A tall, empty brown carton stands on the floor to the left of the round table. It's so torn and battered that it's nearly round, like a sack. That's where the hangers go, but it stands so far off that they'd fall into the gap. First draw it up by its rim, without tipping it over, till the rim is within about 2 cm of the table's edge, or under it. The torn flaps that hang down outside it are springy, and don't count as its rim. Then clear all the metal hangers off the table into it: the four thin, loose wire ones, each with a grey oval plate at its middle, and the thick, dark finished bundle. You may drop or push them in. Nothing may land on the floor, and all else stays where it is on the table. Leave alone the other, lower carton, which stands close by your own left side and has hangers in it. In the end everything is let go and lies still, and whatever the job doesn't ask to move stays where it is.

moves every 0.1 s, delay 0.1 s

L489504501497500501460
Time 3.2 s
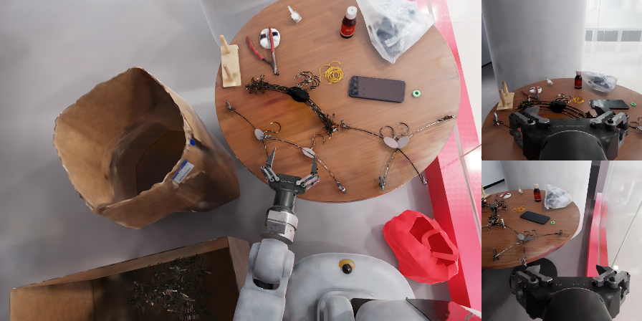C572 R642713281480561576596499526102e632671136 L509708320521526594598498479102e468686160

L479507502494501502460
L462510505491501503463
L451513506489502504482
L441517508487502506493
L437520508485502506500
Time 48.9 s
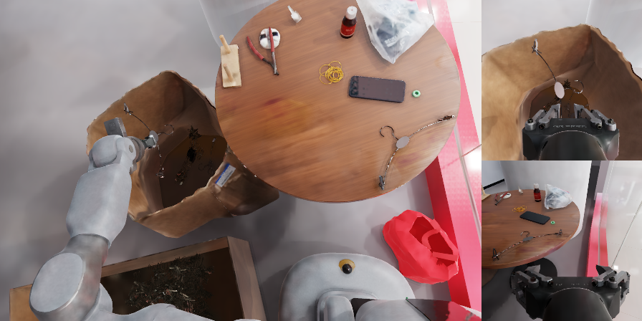C572 R642713281480561576596499526102e632671136 L390742343489589543596499528031e416631230

L498502499
L500501500
hold
hold
hold
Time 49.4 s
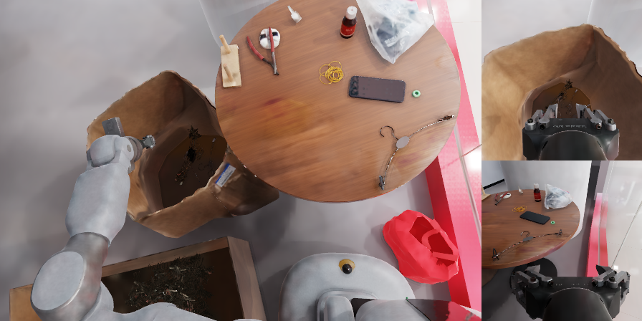C572 R642713281480561576596499526102e632671136 L389742343488590543596500528036e416631231

hold
hold
hold
hold
L512499498500501500500
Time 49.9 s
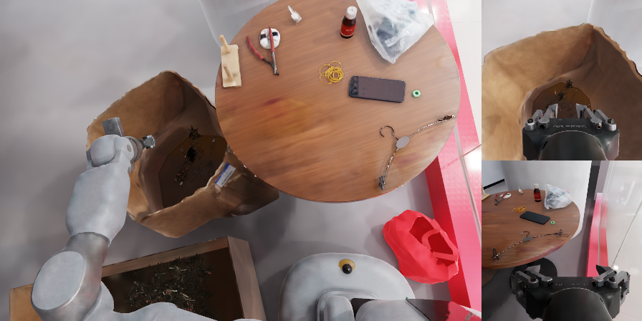C572 R642713281480561576596499526102e632671136 L389742343488590542596500528036e416631230

L525498496500503500500
L545496494500506499500
L557496493500508499500
L569495492500510499500
L573494491500510499500
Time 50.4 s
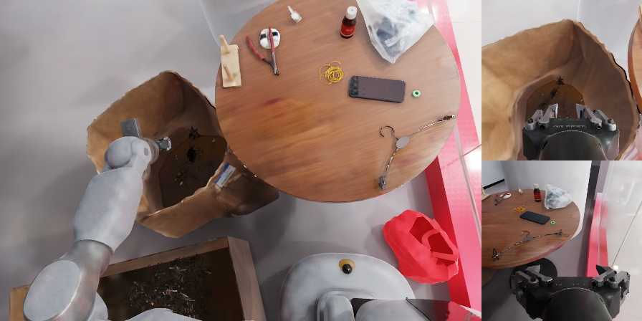C572 R642713281480561576596499526102e632671136 L406741341491590543598500520036e415629227

L574493490500510499500
L574493491500510499500
L574492491501510499500
L573492491501510499500
L575494490500510499500
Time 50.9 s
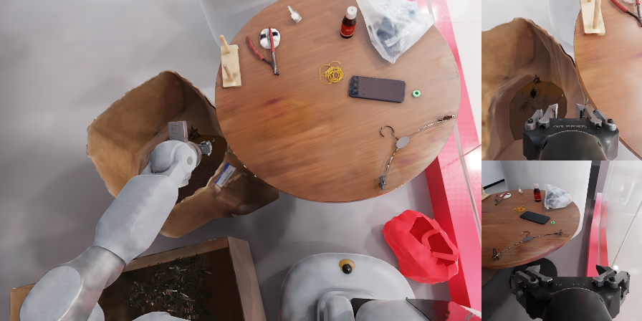C572 R642713281480561576596499526102e632671136 L441738336498590543600501504036e415628226

L574494491500510499500
L574494491500510499500
L573494490500510499500
L573495490500510499500
L572495490500510499500e511524524
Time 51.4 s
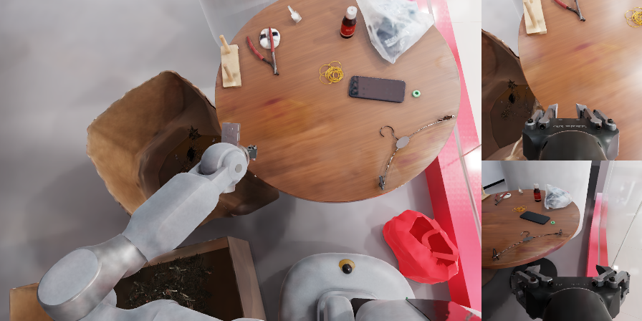C572 R642713281480561576596499526102e632671136 L477736332505590542599500487036e417633234

L572496490500510499500e514526527
L572498488499510499500
L570498488499510500500
L569498489500509500500
L569499489500509500500
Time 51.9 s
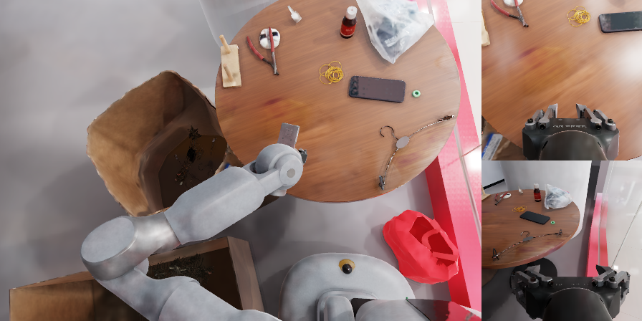C572 R642713281480561576596499526102e632671136 L512735328512591540596500471036e426645250

L569500489499510499500
L569500489499510499500
L566501490500509500500e541509541
L566501490500509500500e545504542
L564501492500508501500
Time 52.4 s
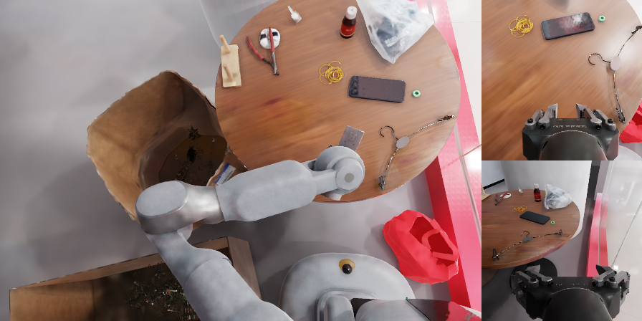C572 R642713281480561576596499526102e632671136 L548735322520591537589499454036e444654269

L563506494500508501500
L562511496500508500500
L545522504500505500500e543499523
L532531509499502500500e535495518
L513530514
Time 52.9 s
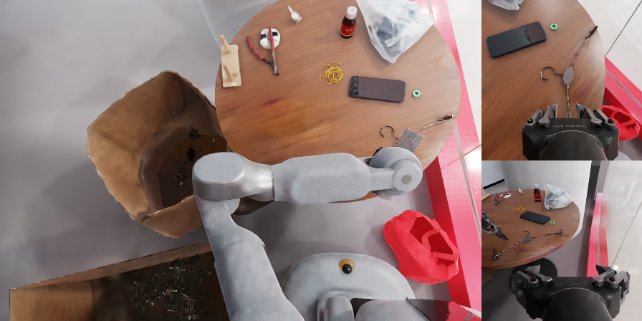C572 R642713281480561576596499526102e632671136 L578741320525591533582498443036e467658283

L507525511
L501514506e508496505
L500505501e504493505
L499499502
hold
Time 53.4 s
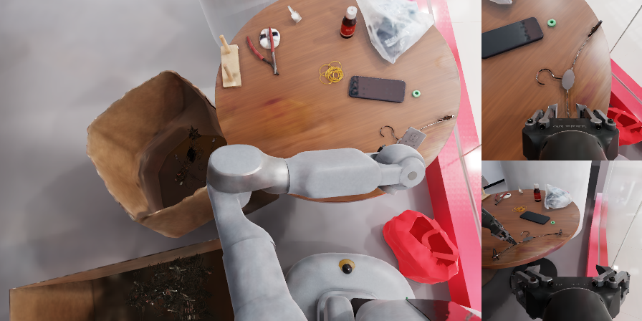C572 R642713281480561576596499526102e632671136 L581749323524591534582499443036e474657286

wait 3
L503510505500501500500
L506520510500503500500
L504521509
L501516507e512491508
L501508503500500501465e509489508
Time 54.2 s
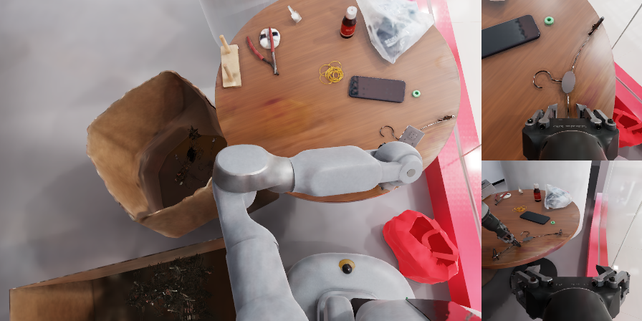C572 R642713281480561576596499526102e632671136 L584755326525591533581499441036e476658287

L498503502501500501465
L497503500500500501475
L497502500500500501495
L498502499
L498502499
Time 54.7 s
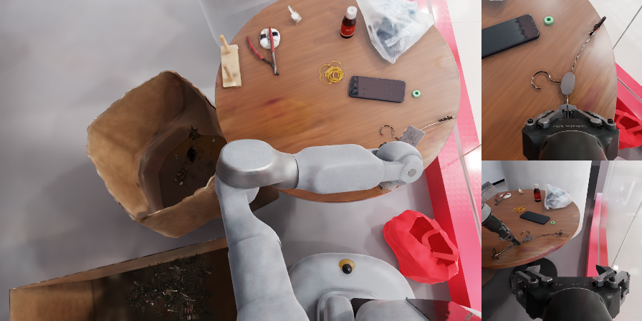C572 R642713281480561576596499526102e632671136 L584756327525591533581499441003e478654289

L498502499
L496489498
L495477496
L497459496
L499448494e487467507
L499454495e490466507
L500465497
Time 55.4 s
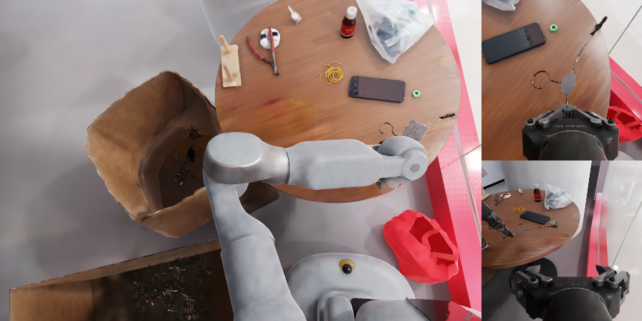C572 R642713281480561576596499526102e632671136 L580741324524592532581500442003e474647290

L500483497
L502492500
L502497500
L502497500
L502497500
L502497500
L502497501
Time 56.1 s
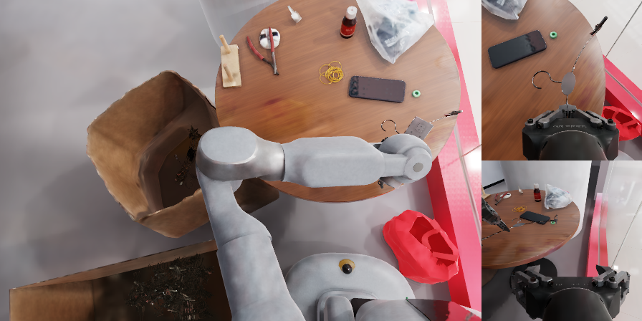C572 R642713281480561576596499526102e632671136 L580735323524591533581500441003e472642291

L502498501
hold
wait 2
L489498502
L477497503500499500499
L457496506500497500499
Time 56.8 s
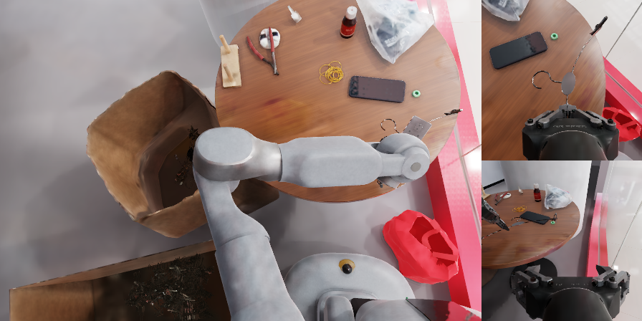C572 R642713281480561576596499526102e632671136 L578734324525591533581499442003e469641289

L447495504500496500499e456481483
L437494505500495500499e450478477
L436493505500496500499
L433494505500496500499
L434494505500496500499
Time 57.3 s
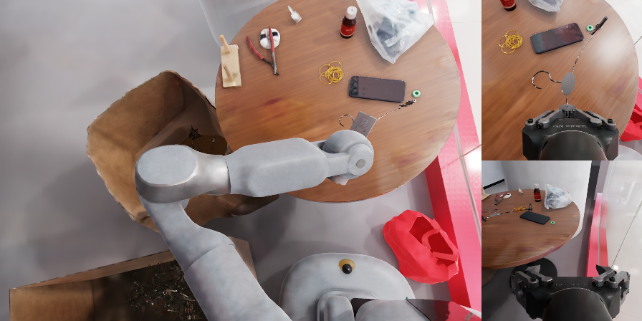C572 R642713281480561576596499526102e632671136 L548731328522591536586499448003e446633278

L433495505500495500499
L434496506500495500499
L434497505500495500499
L433497506500495500499e471486457
L432498506500495501499e476488458
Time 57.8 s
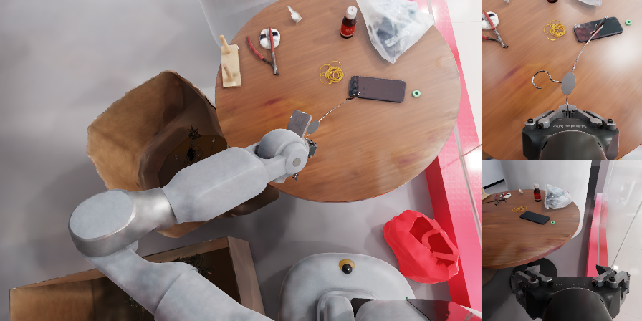C572 R642713281480561576596499526102e632671136 L515728332520590539589499455003e426627256

L431498508500495501499
L431499508499494500499
L429500509500494500499
L429500509500494500499
L429501507499494500499
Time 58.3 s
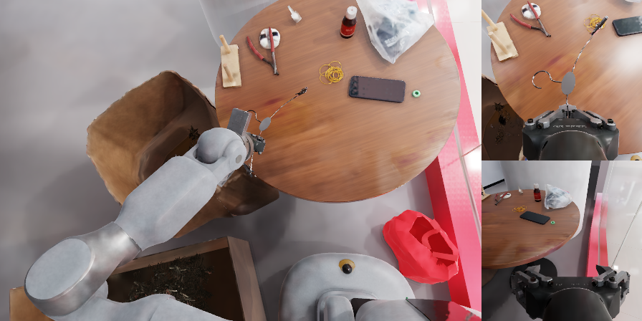C572 R642713281480561576596499526102e632671136 L481726335517590541593499462003e417624236

L428502509500495501499
L427505508500495501499
L427508507500495500499
L427509508500495500499
L426513507499495501499
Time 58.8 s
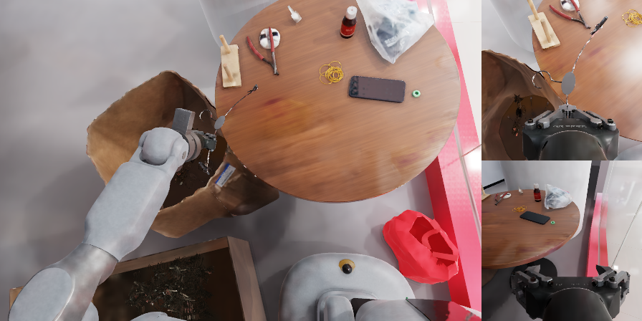C572 R642713281480561576596499526102e632671136 L447728339515589542595499468003e414623226

L427515506499495501499
L427518506500496501499
L427518506500497501498
L426519505499497501499
L425518505499496501499
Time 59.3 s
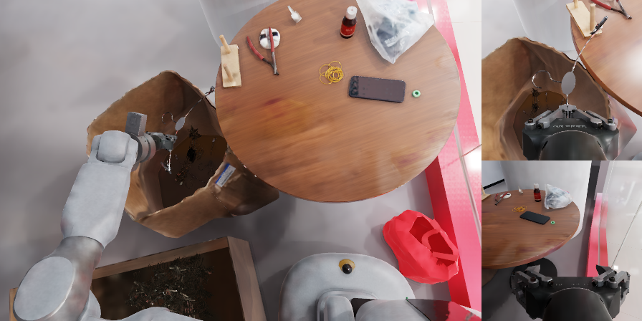C572 R642713281480561576596499526102e632671136 L415735343514589543596499472003e415624230

L429517504499496502499e509517527
L433515503500496502499e511523528
L451510503500497501534
L462507501500498501534
L480503500500498501527
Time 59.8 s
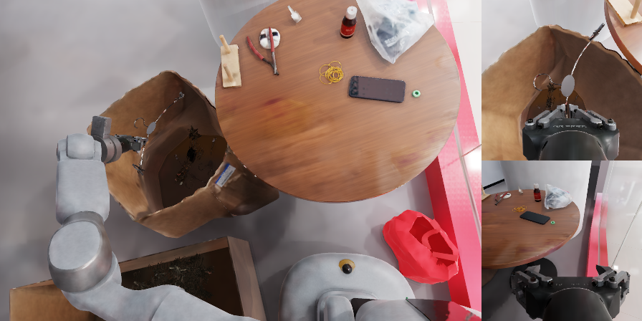C572 R642713281480561576596499526102e632671136 L388742345512589543597499475018e420631243

L489502497499498501509
L497501498
L498501498
L500501498
L500502498
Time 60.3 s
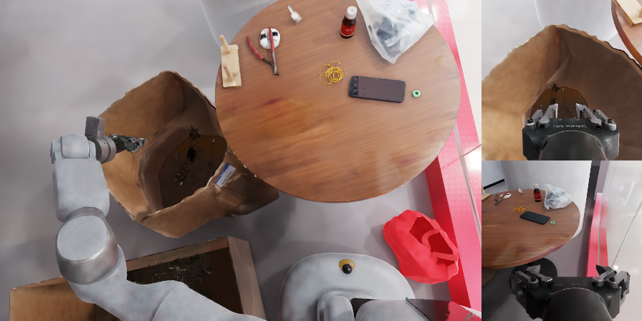C572 R642713281480561576596499526102e632671136 L384742345511589543597499476035e421633246

hold
hold
hold
hold
hold
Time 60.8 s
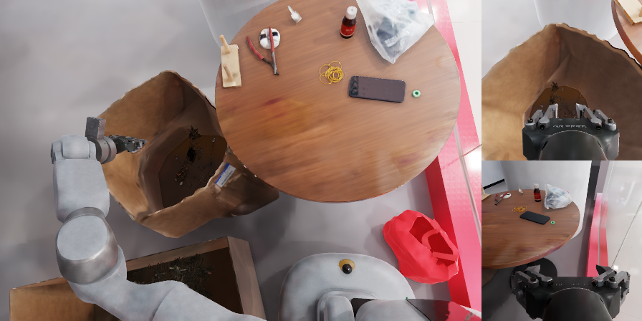C572 R642713281480561576596499526102e632671136 L384742345511590543597499476035e421633246

hold
hold
hold
hold
L501490494496500501540
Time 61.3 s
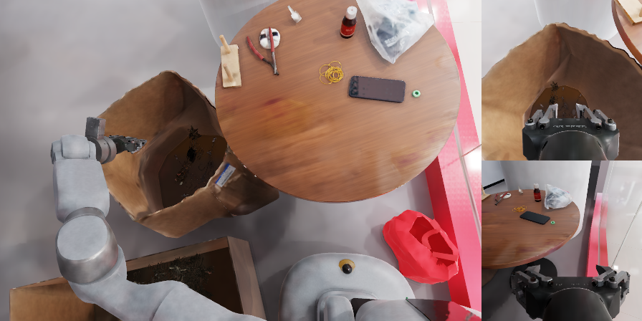C572 R642713281480561576596499526102e632671136 L384742345511590543597499476035e421632245

L502480488492500503540
L505465484488501503540
L508460479485501503537
L508465487489500503526
L506475490492500502514
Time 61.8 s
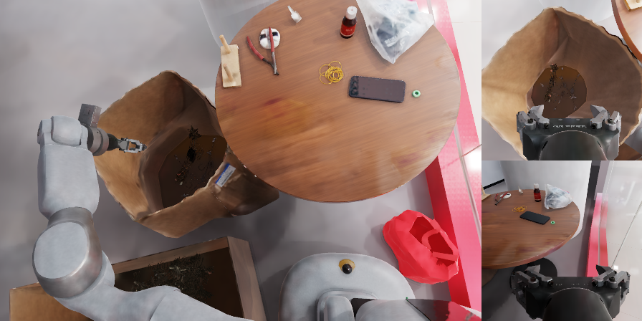C572 R642713281480561576596499526102e632671136 L385730336506597524597500477093e419625242

L504488494496501500500
L501496500
hold
hold
hold
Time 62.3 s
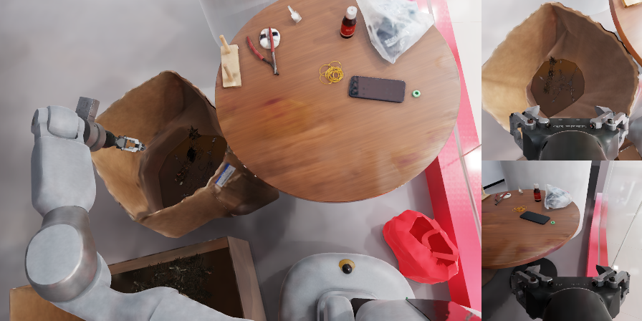C572 R642713281480561576596499526102e632671136 L386726334505598519597499477101e419623242

hold
hold
hold
hold
hold
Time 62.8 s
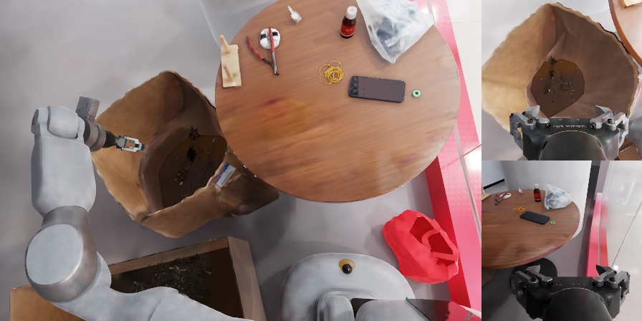C572 R642713281480561576596499526102e632671136 L386726334505598519597499476101e419623242

hold
hold
hold
hold
hold
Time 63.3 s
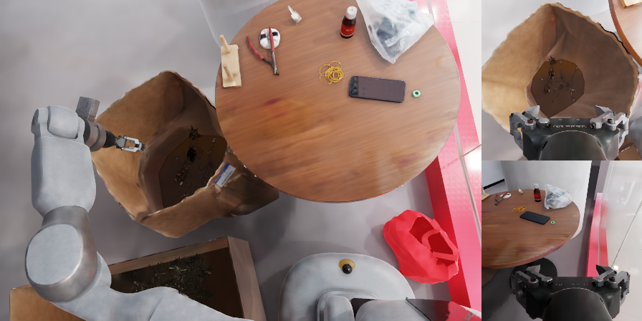C572 R642713281480561576596499526102e632671136 L386726334505598519597499476101e419623242

done
